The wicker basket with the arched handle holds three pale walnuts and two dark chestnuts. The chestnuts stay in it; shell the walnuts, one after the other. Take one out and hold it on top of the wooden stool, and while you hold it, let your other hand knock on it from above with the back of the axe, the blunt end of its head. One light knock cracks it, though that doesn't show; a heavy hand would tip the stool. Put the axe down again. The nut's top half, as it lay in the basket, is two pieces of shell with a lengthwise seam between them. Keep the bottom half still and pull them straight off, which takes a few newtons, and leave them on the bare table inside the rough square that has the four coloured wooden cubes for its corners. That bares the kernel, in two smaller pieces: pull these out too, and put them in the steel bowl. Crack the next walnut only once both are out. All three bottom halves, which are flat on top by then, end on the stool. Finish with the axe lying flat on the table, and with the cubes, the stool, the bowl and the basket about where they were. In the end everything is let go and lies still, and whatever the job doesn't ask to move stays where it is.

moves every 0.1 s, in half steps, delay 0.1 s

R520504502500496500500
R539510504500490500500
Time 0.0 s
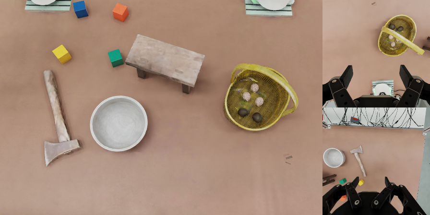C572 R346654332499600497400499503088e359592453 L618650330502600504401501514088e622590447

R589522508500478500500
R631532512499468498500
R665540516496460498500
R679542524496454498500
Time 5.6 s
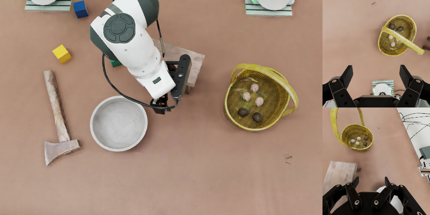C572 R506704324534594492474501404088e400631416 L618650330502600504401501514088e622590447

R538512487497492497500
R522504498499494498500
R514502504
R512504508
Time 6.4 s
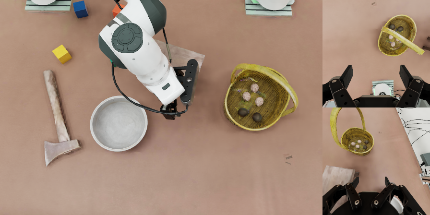C572 R512705322537593492478500403088e404639414 L618650330502600504401501514088e622590447

R502504499
hold
hold
hold
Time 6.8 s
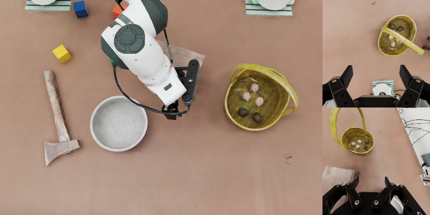C572 R512706322537593492478500402088e405640414 L618650330502600504401501514088e622590447

hold
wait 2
L501514502494502502462
L501528502489502506462
L503562507476506515464
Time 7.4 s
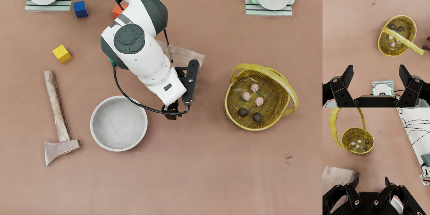C572 R512706322537593492478500402088e405640414 L618651330502600503401501514078e622590448

L508588519464510522481
L510614551454512529500
L514630581450514533500
L510632621454512532500
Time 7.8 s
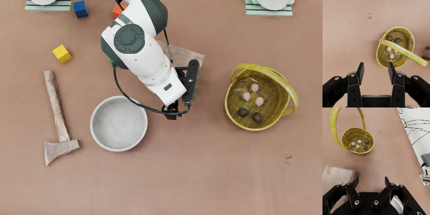C572 R512706322537593492478500402088e405640414 L618664326491599486402494519050e623589456

L506628644459512528500
L494618657468510524500
L481610657472510520500
L459612634481508515500
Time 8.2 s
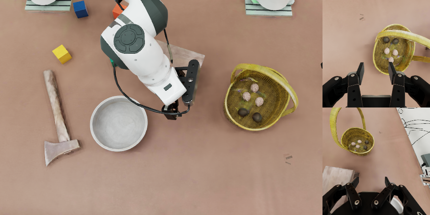C572 R512706322537593492478500402088e405640414 L621686343477593470405485526050e625589475

L443616611489506512500
L423626573499502506500
L410634542507498499500
L405642516513496494500
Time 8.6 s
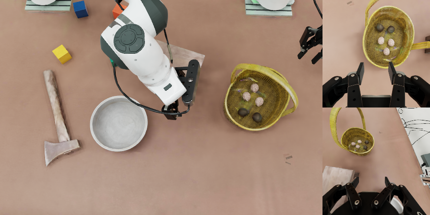C572 R512706321537593492478500402088e405640414 L614704359472590467406481528050e627590483

L405652497518494491500
L416654486520494489500
L427654477518494491500
L446632469512496493500
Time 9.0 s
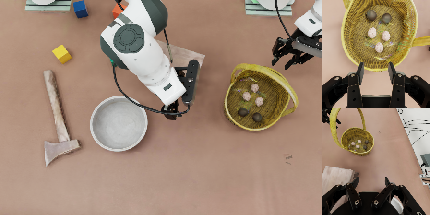C572 R512706321537593492478500402088e405640414 L600724362475593473405481524050e624589466

L463612463507498492500
L478582466
L486556470
L490530478
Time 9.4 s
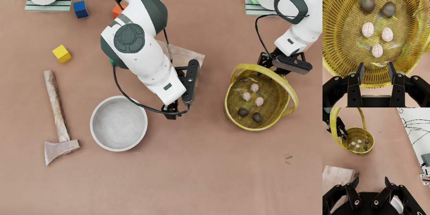C572 R512706322537593492478500402088e405640414 L595740360478595478404482521050e615591445

L495510484
L497500490
L498496494
L499496496
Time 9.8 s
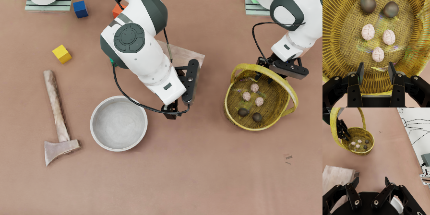C572 R512706322537593492478500402088e405640414 L594743358478595478404483521050e612593440

L497496497
L497498497
L496498498
hold
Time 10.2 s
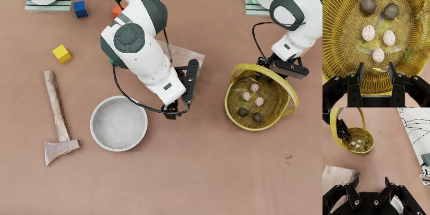C572 R512706322537593492478500402088e405640414 L594743357478595477404483522050e612593440

hold
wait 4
R487504500501504502500 L499508498
R472510500503508503500 L497516497
R434520502506516508500 L492534493
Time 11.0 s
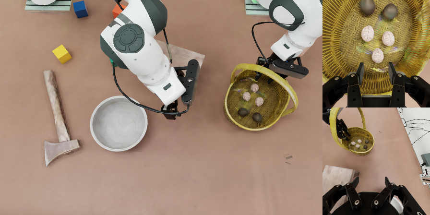C572 R511707322536593492478500402088e404639414 L594743357478595477404483522050e611593440

R404528503508524509500 L488552489
R366536506511532514500 L487564484
R338542513515538516500 L489568480
R322544518517542517500 L494562479
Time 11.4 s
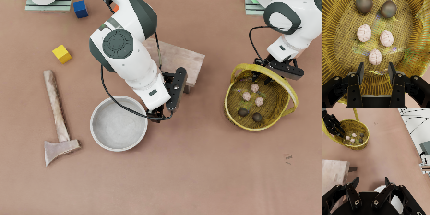C572 R498712320530595492467503406088e399632414 L591748357478594476404483522050e609596435

R320544522517546515500 L498554478
R321544524517546515500 L501540479
R327544525517546515500 L505530481
R331544524515546516500 L506520485
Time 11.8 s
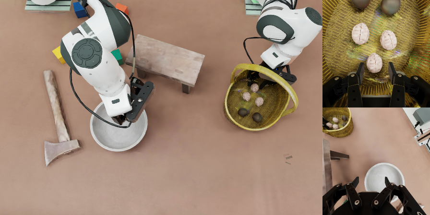C572 R469720321518598496448506415088e389622417 L590755356479595477404484522050e605600428

R337544521514546514500 L506514488
R340544519514546514500 L507508489
R343542516514544511500 L507506492
R344542514514544511500 L508504494
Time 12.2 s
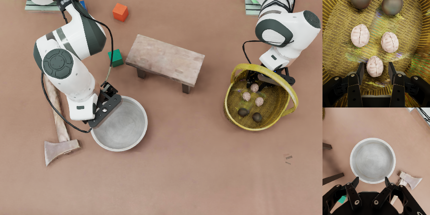C572 R442728323507600501429506429088e382616419 L589757355479595477404484522050e604601426

R345540512516544513500 L508504494
R345540512516546513500 L508504494
R348540513517546515500 L508504494
R362534511516542513500 L506504495
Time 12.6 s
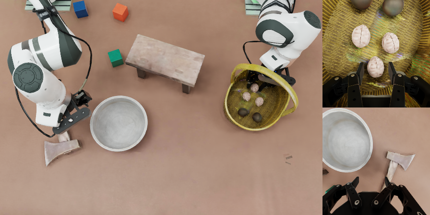C572 R414736325499600508415504447088e377614419 L590757355479595477404484522050e604601425

R378530509513536513500 L503504497
R417522503509528508500
R448518499507522505500
R481510495504512502500
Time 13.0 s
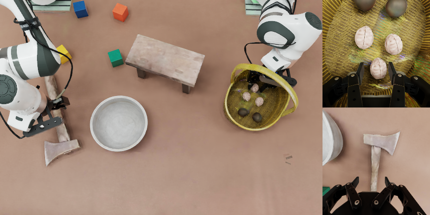C572 R393741327494599515407500463088e373614418 L591757354479595477404484522050e605602425

R504506492503508500500
R515504490
R518502488
R518502488
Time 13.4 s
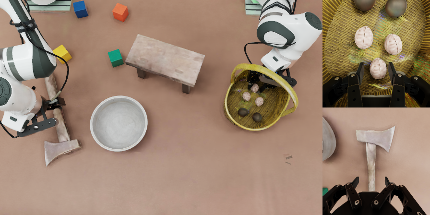C572 R390742328494598516406500466088e372614418 L590757354479595477404484522050e605602425

R518502488
R518502488
R517502486
R511502486
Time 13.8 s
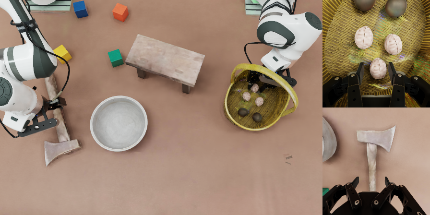C572 R391742328494598517406500467088e372614417 L590757354479595477404484522050e605602425

R504502489
R499502493
R496500498
R496498501
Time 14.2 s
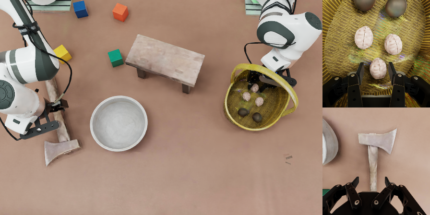C572 R393742326495598517405501467088e373616416 L590757354479595477404484522050e605602425

R496498501
R497498503
R500498503
R500498503
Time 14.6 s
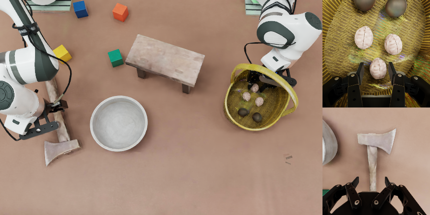C572 R392742326495598517405500468088e373616416 L590757354479595477404484522050e605602425

R500498503
R500498503
R500498503
R500498503
R500498503
R500498503
R500498503
R500498503
R500510503493498498500 L498500501501500502460
R501520502486500496500 L498500501501500502460
R501546502475500492500 L498500501501500502460
R501566504468500490500 L498496504501500502469
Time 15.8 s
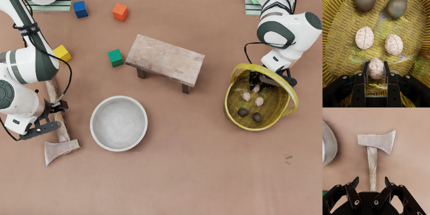C572 R393744325496599514405500468088e373616416 L591757354479595477404484522032e605602425

R499572511472500491500 L498496504501500502469
R496570514482500494500 L498496504501500502469
R496556511489500496500 L499490506
R497548503493500498500 L499484506
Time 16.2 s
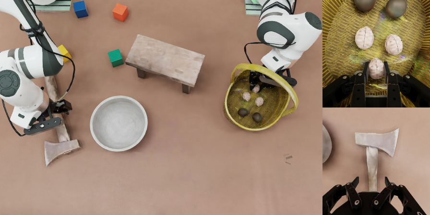C572 R393754326499600503405500468088e373616416 L591757354479595477404484522032e605602425

R499538496 L505466509
R501532494 L507450512
R501522492 L514422520
R501516492 L520394525
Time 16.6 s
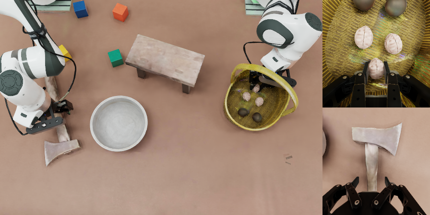C572 R393758327499600502405500468088e373617415 L591756354480596479404485523032e605601427

R502512490 L516370533497498505490
R502512490 L508356542495498507490
R502512490 L480356558495500507490
R502512493 L454362571493502508490
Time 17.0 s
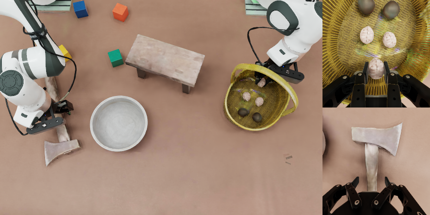C572 R393759327499600501405500468088e373617415 L593744356481596480404485524032e611594439

R500510497499500498460 L416374581495504507490
R499506498499500498460 L389384585495506507490
R499500498499500498460 L371394582494506505490
R500498500500500500460 L367400574495508504490
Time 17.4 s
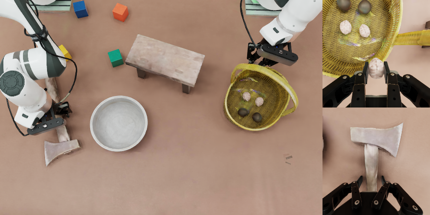C572 R393760326500600500405500468059e373618414 L579729368478596482405483527032e618589458

R501496502502500499460 L364410561494506502490
R503496503502500499460 L363414550494504502490
R500496503502500499462 L353420534493502503490
R500496503500500500462 L343424522494500505490
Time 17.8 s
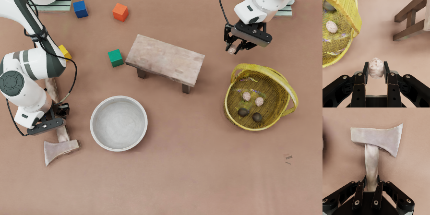C572 R393761326500600500405500468038e373618414 L557720379476596483407483532032e619589471

R500496503500500500462 L335428513494500505490
R500496503 L330432506495498507490
R500496503 L326438495497496505490
R500496503 L321444483498496504490
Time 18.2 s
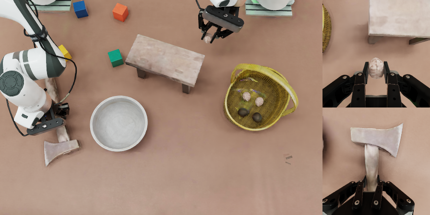C572 R393761326500600500405500468038e373618414 L533711385474595481408482534032e616589472

R500496503 L320448463500492503490
R500496503 L319448448501490502490
R500496503 L322450436503488500490
R500496503 L324450432504486502490
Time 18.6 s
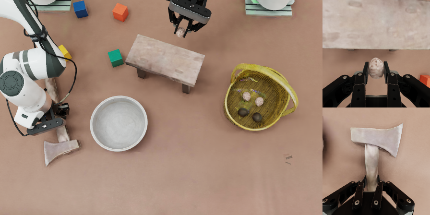C572 R393761326500600500405500468038e373618414 L509704386476595478407484533032e608590463

R500496503 L343466434503486503490
R500496503 L364480440503488503490
R500496503 L401506454503490503490
R500496503 L431522466503494503490
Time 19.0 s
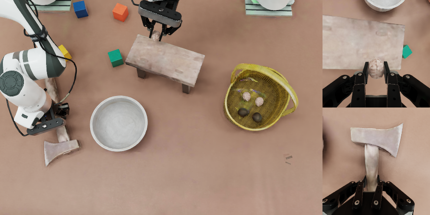C572 R393761326500600500405500468038e373618414 L489701380478595478405485529032e601594446

R500496503 L459528472500494503490
R500496503 L477526475498494504490
L483510475497494505490
L483498475495496507490
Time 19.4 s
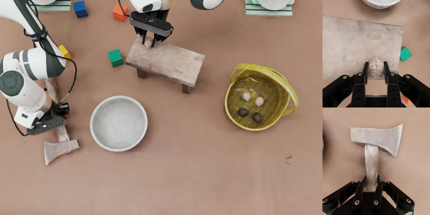C572 R393761326500600500405500468038e373618414 L484709379479596481405485527032e596598438

L484488477495496507490
R500496497 L485488479494496505490
R500496497 L485488479495496507490
R501496494 L485488479495496507490
